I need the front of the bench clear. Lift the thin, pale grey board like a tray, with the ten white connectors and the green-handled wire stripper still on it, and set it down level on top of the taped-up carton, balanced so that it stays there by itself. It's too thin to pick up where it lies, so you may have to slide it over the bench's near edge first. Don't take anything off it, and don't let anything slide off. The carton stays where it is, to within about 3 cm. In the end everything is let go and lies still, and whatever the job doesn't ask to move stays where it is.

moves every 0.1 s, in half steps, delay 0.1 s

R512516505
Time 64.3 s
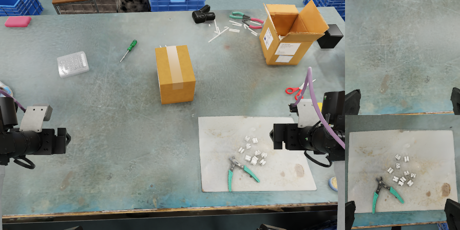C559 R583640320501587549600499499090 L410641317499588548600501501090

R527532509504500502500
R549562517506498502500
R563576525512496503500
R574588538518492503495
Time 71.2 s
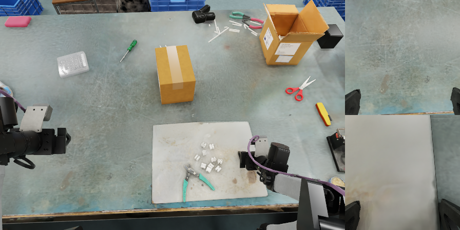C559 R579713334488572568599508509080 L410641317499588548600501501090

R481546445472506510500
R481546445472506510500
R481546445472504510500
R481546445472504510500
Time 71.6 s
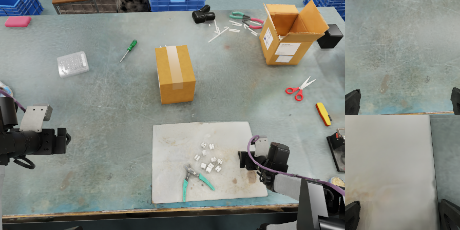C559 R579713334488572568599508509080 L410641317499588548600501501090

R494524472486502505500 L516508495502498494500
R508504502500500500500 L529514488505496488500
R508488500 L557526477509490477500
R504474498 L578526470516486469500
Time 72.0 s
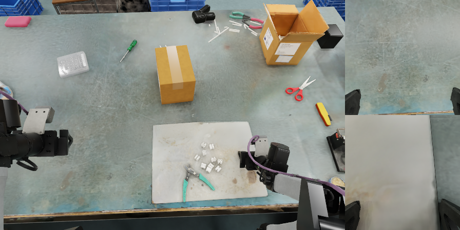C559 R579713334488572568599508509080 L412644316501588547600499502090

R500444500498498500500 L604532466522480457492
R498414506500494498500 L614536466525476449492
R481414525504474498500 L622540467527472442492
R462438532502456496500 L621538471527466440500
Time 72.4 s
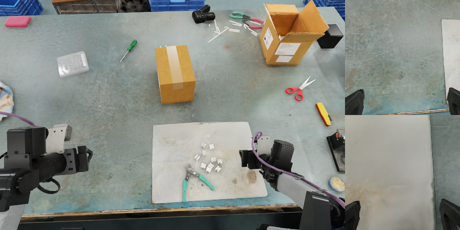C559 R578703335485572568599508513080 L432654306516582555597478504081

R442474529496440496500 L617534477525462439494
R429494528494430496500 L609530484525456439500
R422494532498424496500 L604526488527450436494
R420488535502420496500 L602528490527446436500
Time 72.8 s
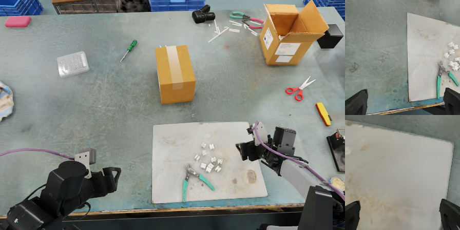C559 R571701341469574560592509538080 L451663297532572561590456504074

R420484535504420496500 L596522493526442432494
R420484533504420498500 L596516497528438428500
R419486529502418498500 L598514497528438426494
R421488524500418498500 L600516494528440424500
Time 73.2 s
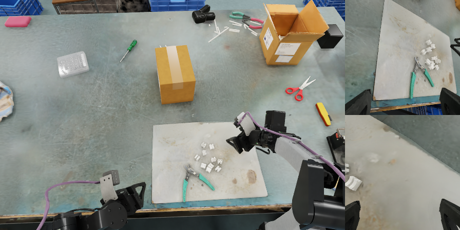C559 R559699350448574541567506574080 L473675289540557572575435510066

R421490518500418498500 L604510490530446420494
R423490512498418498500 L607506486529450416500
R424492506496422498500 L611504482529454414494
R428494502494424498500 L613500478527456412500
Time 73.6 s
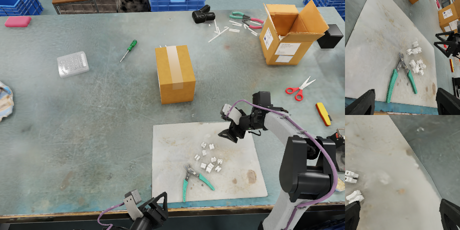C559 R548698359437575520533502594080 L491687284537539584556418512059

R434502496492432498500 L619496471527460412494
R440512493490438499500 L624490467525464410500
R449530487488454501500 L604500468522468419494
R457544486486468501500 L582512469518470431500
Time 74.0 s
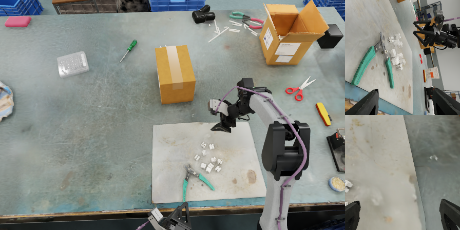C559 R538700365435576501502500600080 L511694277535516592526404507051

R469544482486482501500 L553520475513476447495
R475536489490490501500 L535528476510480463500
R483514491494496500500 L513524483507484478500
R488500495 L505524488505488488500
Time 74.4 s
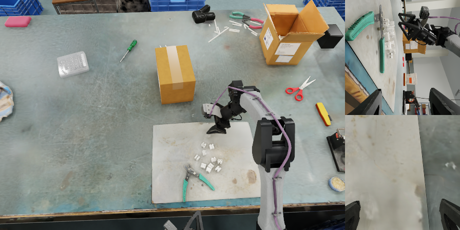C559 R535708364436576493495505600080 L520700273530505595505400503047

R490494497 L498512494504490494500
R490494497 L496508498504492498500
R490494497 L494504500504494500500
R492494496 L496504500
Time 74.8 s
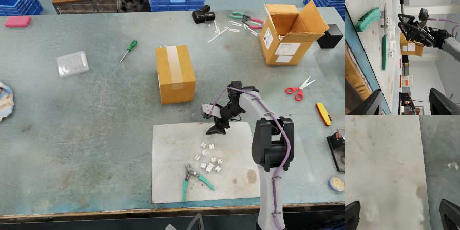C559 R534708364436576493495505600080 L520701272528503596501400503047

R496494496 L496506500
R498496496 L496508500504496504500
R500498496 L496506500
hold
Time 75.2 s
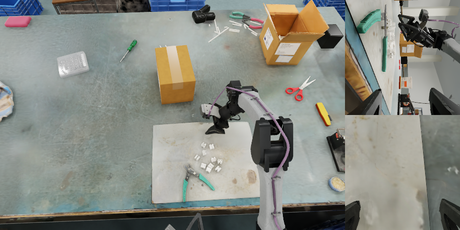C559 R534707364436576492494505600080 L519702272527502596502400501047

hold
hold
hold
hold
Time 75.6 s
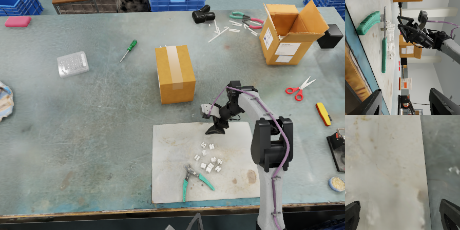C559 R534707363436576492494506600080 L519702272526501596502400501047

hold
hold
hold
hold
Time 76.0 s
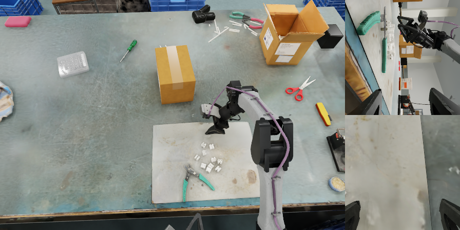C559 R534707363436576492494506600080 L519702272526501596502400501047

R500510506 L500510502
R501520510 L500520504
R501530510 L500536506
R500540504 L502544506
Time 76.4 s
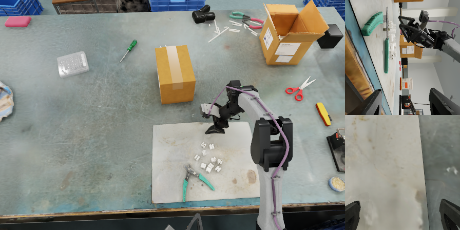C559 R534708364436576492494506600080 L519704273526501596502400501047

R500542504 L504546506
R502540504 L504544504
R502542502 L506534504
R502544498 L506524504
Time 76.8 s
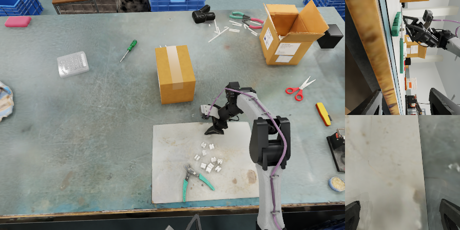C559 R534712365435576492494506600080 L519713273526501596504400500047

R507542490496498494500 L506510504
R513540483491498490500 L506502504
R515540473487498489500 L504498504
R512540465481498489500 L504500504
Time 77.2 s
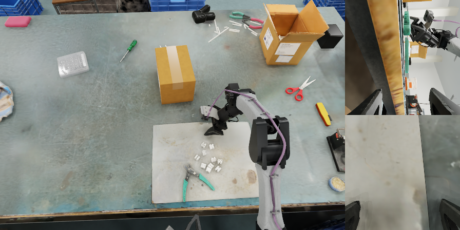C559 R533713365435576492494505600079 L519714273526501596502400500047

R514542455477498489500 L504500504
R513544447473498487500 L504502504
R515544437475498487500 L504502504
R516544427475498487500 L502502504
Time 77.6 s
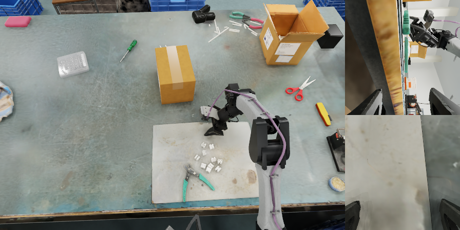C559 R533713364435575491494507600079 L519714273527501596502400501047

R518544419477498485500
R520544419479498485500
R521542413479498483500
R521542409479498481500
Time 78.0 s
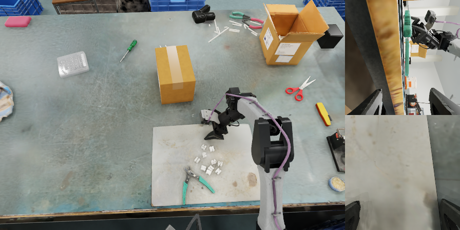C559 R533713358432573490494507600079 L520714273527501596502400501047

R523542401479498481500
R524542394479498479500
R526540390481498479500
R526540390481498479500
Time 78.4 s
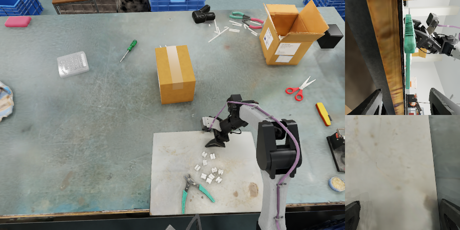C559 R533713348432572489493509599079 L520714273527501596502400501047

R525540412483498479500
R524540435483498479500
R523540453483498479500
R522540455483498479500
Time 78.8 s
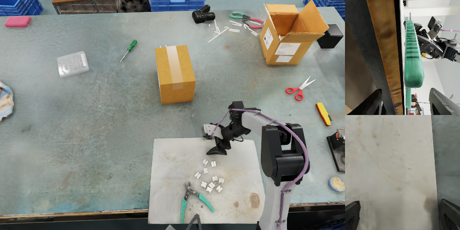C559 R534713342432572489493509599079 L520714273527501596502400501046

R522540455483498479500
R524540455483498479500
R522540455483498479500
R522540455483498479500
R522540455483498479500
R522540455483498479500
R511522481491500490500 L498498496500500500476
R498504508500500500500 L498498492500500500476
R501482510 L498498492500500500465
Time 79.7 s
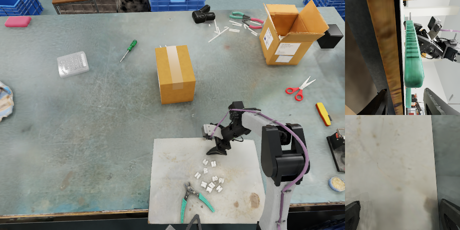C559 R534713342432572489493509599079 L520714273527501596502400501029

R501460510 L498496494500500500477
R512422505502504498500 L498496494500498500493
R526388501506508496500 L498496494
R550364497514514495500 L498496494
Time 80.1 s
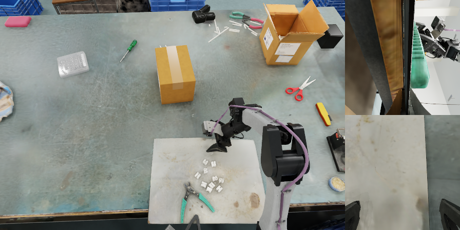C559 R533708344432572489494509599079 L519715273527501596500400501001

R572356500524520493500 L498494498
R594370495528528490500 L496484500
R602388488525530489500 L496474500
R603404480523530489500 L494454506
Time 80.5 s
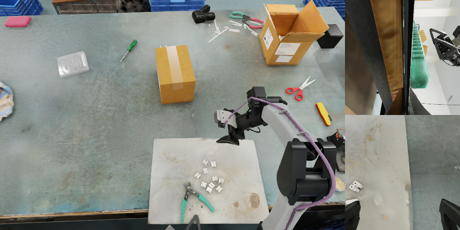C559 R543684345432573507505495600079 L519714273527502596501400502001

R601410482523530487500 L496436508
R601412482523530487500 L491416519
R601410482525530487500 L489400525
R601406482525530487500 L480384543499496490500
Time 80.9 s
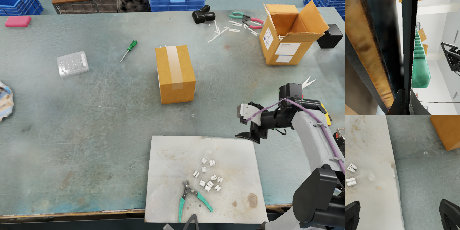C559 R561666343438572530523480595079 L516707274529503596509400500001

R601400486529530486500 L473374558499494484500
R600396490531530486500 L468370566501492480500
R596396491531528486500 L464372566501494478500
R576412494527522488500 L465372564501496476500
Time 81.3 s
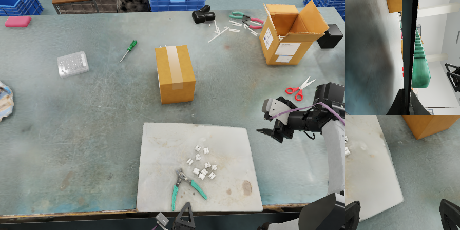C559 R578651342448569550539467586079 L509693284524502597513401499001

R558426495523516489500 L465370564503498476500
R532454496516508493500 L473378558503500476500
R516470497512502493500 L477390551503502480500
R506480498510500493500 L486412539503506484500
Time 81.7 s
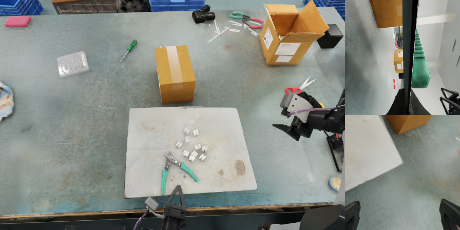C559 R584645341453567557544461581079 L502679293519501598509400500001

R506482498510500493500 L494426530503506484500
R506482500510500493500 L505446518503508484500
R506482500510500493500 L512456507503508484500
R506484500510500493500 L514460503503508482500
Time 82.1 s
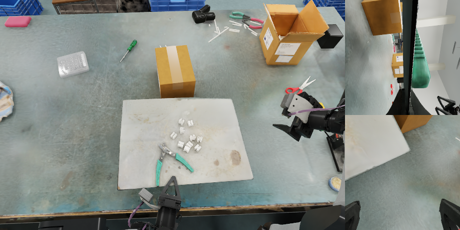C559 R584644341453567558544461581079 L499674298518502598510401500001

R506486502508500496500 L512456501503506478500
R504492504506500496500 L510454501503506476500
R504498506 L508452502503504474500
R502500506 L508456504503502474500
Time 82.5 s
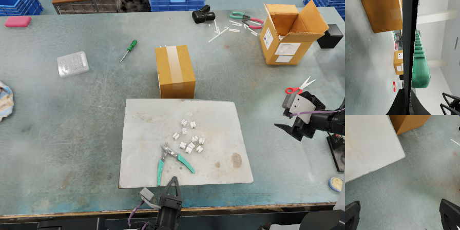C559 R585642340454566560543458580079 L500674298521502598512401500001

L506464504503502478500
L506474502503500482500
L506478502501500484500
L506484500501500488500
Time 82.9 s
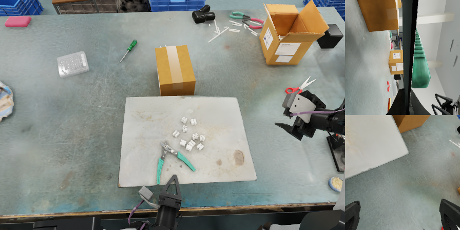C559 R585642341455566560543456579079 L500671298521500598506400499001

L506490500502500492500
L504494500
hold
L502504500
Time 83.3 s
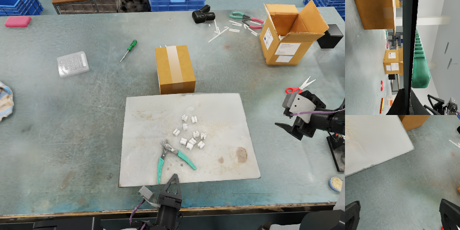C559 R585642341455565561543456579079 L500668298521498598500400498001

L502508500
L502508500
L502508500
L502508500
L500506500
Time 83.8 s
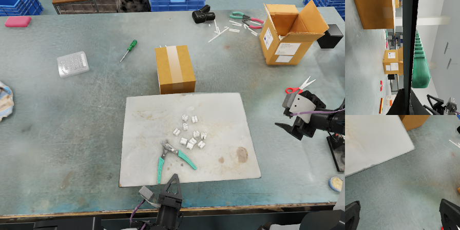C559 R585642341455565561543456579079 L500668298521498598500400498001

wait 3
L499496512
L497490524
L497476546500500498500
L497462560502500494500
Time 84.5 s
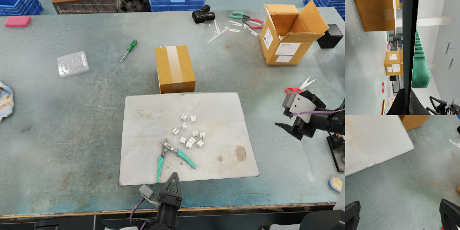C559 R585642341455566561543456579079 L499669302519499598504400498001

L498446578503502490500
L501436592503504488500
L502434606505506488500
L502434614505508488500
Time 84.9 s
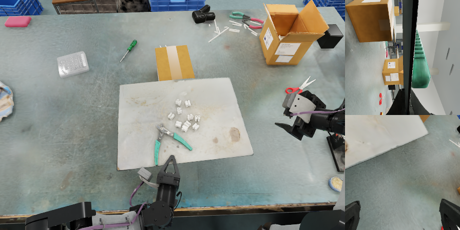C559 R585642341455566560543456579079 L497664315515498599503400498001

L505440618505510488500
L509446620507510488500
L513456621507512490500
L515470623507512490500
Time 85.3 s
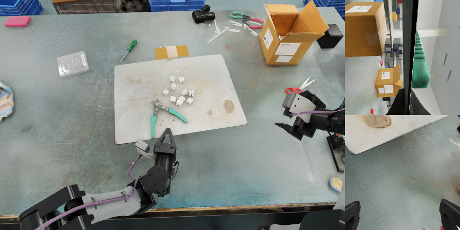C559 R585642341455566560543456579079 L494657336511496599500400496001

L515478623506512492500
L513476621507510490500
L511466624509510489500
L509458624513510487500
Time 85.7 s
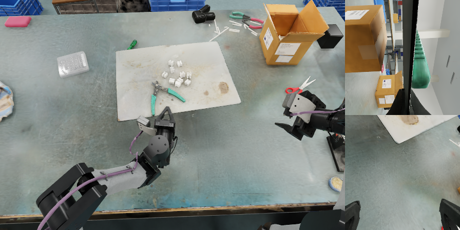C559 R585642341455566560543456579079 L493659358510498599502400498001

L507460620513508485500
L506466614515508485500
L507488588513506485500
L510508566513508487500
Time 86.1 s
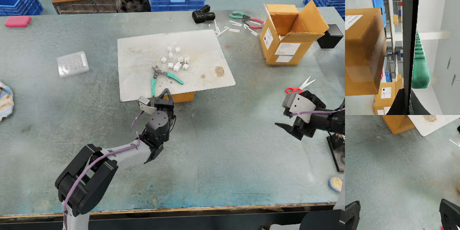C559 R585642341455566560543456579079 L492661381509497600502400497001

L510518536513508487500
L513514519515508485500
L510488507519506481500
L508462504525504479500
